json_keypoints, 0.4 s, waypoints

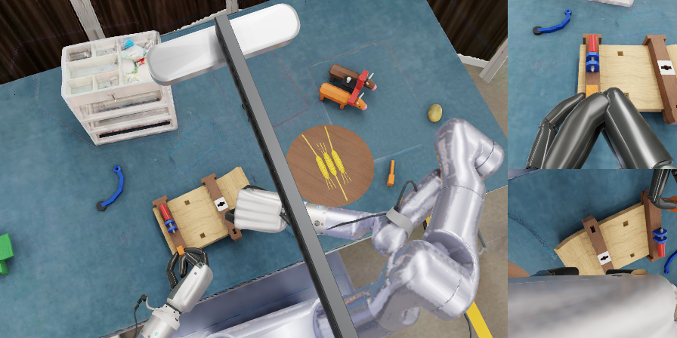R 286 -35 150, 24 19 -95, 25 94 25, 33, tips -14 96 115, -32 119 142, -31 74 86, -43 74 67, -58 71 57. L 263 120 101, 79 7 -61, 10 -99 3, 10, tips 17 99 110, 43 105 137, 34 77 77, 47 83 63, 62 81 51. Camera -24 59 1262, 33 -12 -94, -35 -94 0
{"right": {"points": [256.8, -56.9, 264.3, 279.5, -59.3, 143.6, 292.5, -9.9, 156.5], "thumb": [-14.1, 95.9, 115.3], "index": [-31.8, 118.9, 142.1], "middle": [-31.2, 74.1, 86.2], "ring": [-42.6, 74.2, 67.1], "little": [-58.4, 71.2, 57.1]}, "left": {"points": [168.6, 112.0, 174.6, 264.6, 104.7, 101.4, 261.5, 135.0, 100.6], "thumb": [17.1, 98.5, 109.9], "index": [42.8, 105.4, 137.1], "middle": [33.7, 76.9, 77.0], "ring": [46.7, 83.5, 62.6], "little": [61.6, 80.7, 51.3]}}

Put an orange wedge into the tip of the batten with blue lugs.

{"right": {"points": [256.9, -56.9, 264.4, 279.8, -58.9, 143.8, 292.7, -10.4, 156.6], "thumb": [-14.4, 95.5, 116.2], "index": [-31.8, 119.2, 142.2], "middle": [-31.2, 74.1, 86.0]}, "left": {"points": [168.2, 111.6, 158.5, 263.8, 109.1, 85.3, 261.8, 129.0, 84.7], "thumb": [17.3, 98.4, 110.3]}}
